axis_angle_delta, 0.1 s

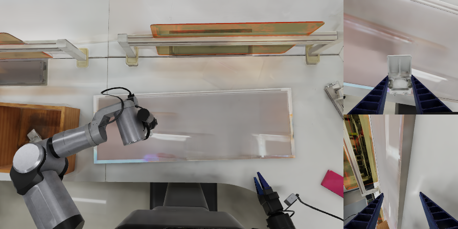R 89 -335 66, 85 18 -50, -49 -10 -86, 71. L 304 148 129, 0 0 -100, 30 -95 0, 44. Camera 304 3 1011, 6 4 -100, 0 -100 -4

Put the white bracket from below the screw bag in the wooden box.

right rotation: -0.12 0.04 0.99 0.1; gripper: 7.2
left position: -0.1 3.3 0.9; rotation: 0.00 -0.10 1.00 5.0; gripper: 0.0
